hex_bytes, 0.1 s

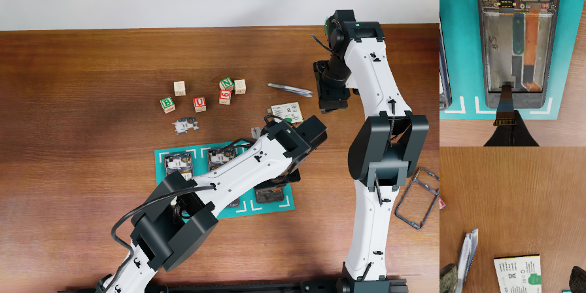R 279 826 450, 0 100 0, 4 0 -100, 82. L 130 829 226, 3 100 1, 98 -3 18, 0. Camera 907, 1 94 35, 100 -1 0

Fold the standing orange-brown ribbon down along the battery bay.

8008008008008008001E18177F98218107F07FFFFF
